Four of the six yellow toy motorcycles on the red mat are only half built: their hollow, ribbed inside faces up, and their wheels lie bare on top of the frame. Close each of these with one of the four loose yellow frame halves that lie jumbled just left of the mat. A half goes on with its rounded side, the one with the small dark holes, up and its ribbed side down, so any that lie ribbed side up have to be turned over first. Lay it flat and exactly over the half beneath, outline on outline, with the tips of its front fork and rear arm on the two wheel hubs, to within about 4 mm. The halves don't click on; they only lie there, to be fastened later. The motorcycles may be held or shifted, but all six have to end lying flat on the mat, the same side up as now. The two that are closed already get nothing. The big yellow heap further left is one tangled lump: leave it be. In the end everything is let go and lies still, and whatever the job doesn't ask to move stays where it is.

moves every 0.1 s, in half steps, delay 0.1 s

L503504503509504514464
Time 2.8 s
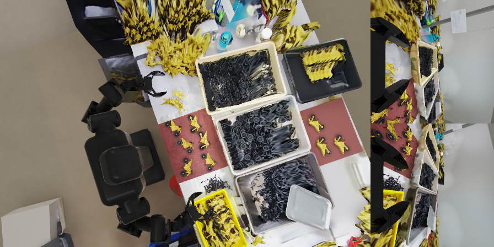C585 R533829177579526556558499418094e416853141 L476829336596524511511502401095e362853288

L505508509520506525464
L507502513525510529468
L507506508523512530482e496452618
L508504506523512528495e496440614
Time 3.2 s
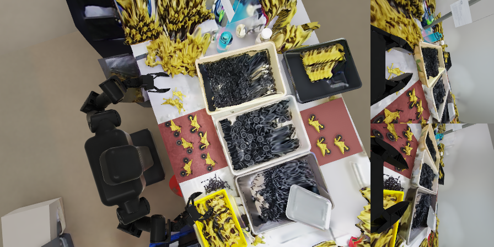C585 R533829177579526556558499418094e416853141 L477831337590542510502518402060e362846305

L504510511523512530500
L503512509522514531500
L503514503520516531500
L503514501519518529500
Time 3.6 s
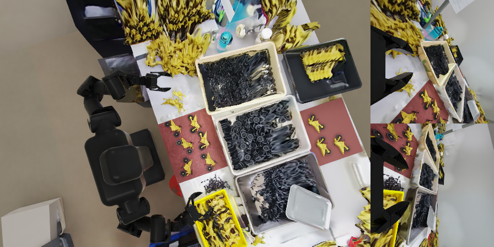C585 R533829177579526556558499418094e416853141 L478833338580560509487532406060e363832326

L501516502519518529500
L498520501517518530500
L497518499515520531500e513396561
L497518499515520531500e517390553
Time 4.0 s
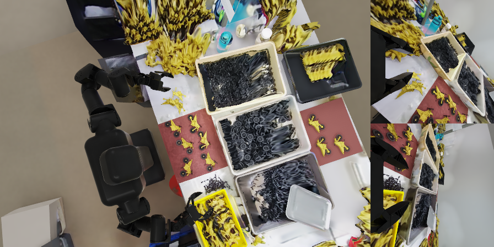C585 R533829177579526556558499418094e416853141 L478837337567574507466538414060e367815339

L498514505515520531500
L495518498513522529500
L496516499513522529500
L494518496511524530500
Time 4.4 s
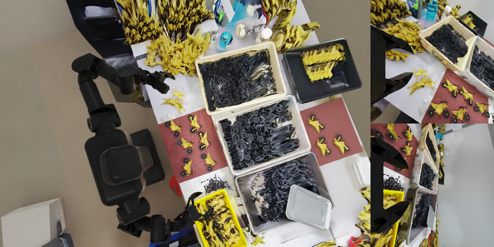C585 R533829177579526556558499418094e416853141 L477839337550586506445537425060e372797347

L497516497508524529500
L494518494506526530500
L496516495508526529500
L494516496506526530500
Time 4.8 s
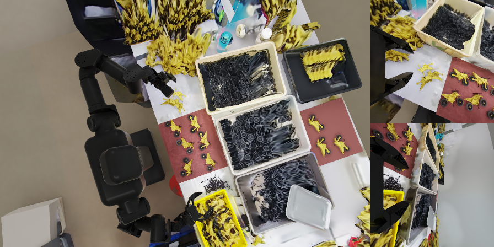C585 R533829177579526556558499418094e416853141 L477842336532595504425528440060e379787350

L494516496504526528500
L497512499502514516500
L497512499501512515500
L494512496501520521500
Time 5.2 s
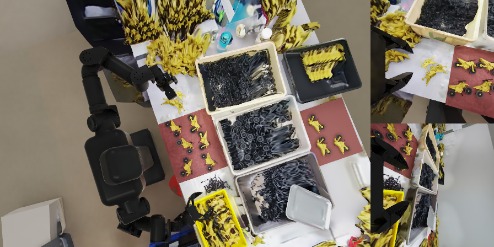C585 R533829177579526556558499418094e416853141 L476844335518598502414517452060e386782351

L496510499500516519500
L497510499500516517500
L495512498499520522500
L496510499500516517500
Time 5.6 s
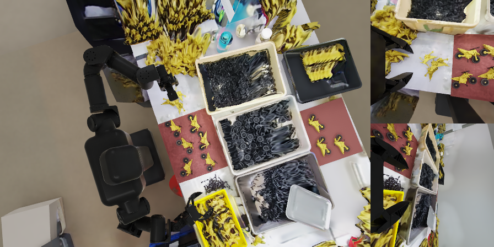C585 R533829177579526556558499418094e416853141 L475846334504600500406503465060e390779352

L499506503501506508500
hold
hold
hold
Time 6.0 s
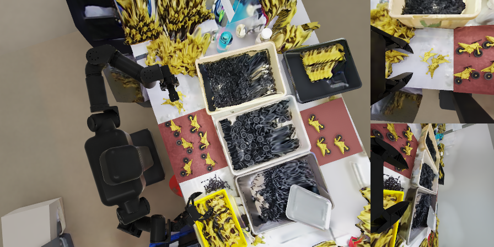C585 R533829177579526556558499418094e416853141 L475847334500600500405500468060e395776352

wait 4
L507516483499486496500
L511532466500472494500
L512540455501468496500
L515544452500466494500
L514542457498468494500
